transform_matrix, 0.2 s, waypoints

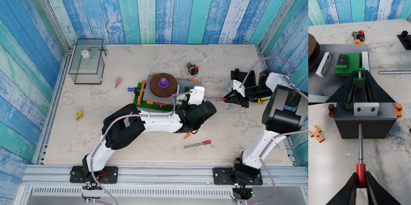R 330 -288 93, 13 74 -66, 99 -17 1, 14. L 326 -129 123, 92 -14 -38, -14 -99 1, 14. Camera -177 29 949, 49 2 -87, 2 -100 -2
right matrix: 0.100 0.986 0.133 0.330 0.654 -0.166 0.738 -0.288 0.750 0.014 -0.661 0.093; gripper: 0.014
left matrix: 0.377 -0.143 0.915 0.326 -0.047 -0.990 -0.136 -0.129 0.925 0.008 -0.380 0.123; gripper: 0.014

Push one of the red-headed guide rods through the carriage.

right matrix: 0.104 0.987 0.118 0.326 0.606 -0.157 0.779 -0.274 0.788 -0.009 -0.615 0.103; gripper: 0.000
left matrix: 0.377 -0.143 0.915 0.326 -0.045 -0.990 -0.136 -0.129 0.925 0.010 -0.379 0.124; gripper: 0.000
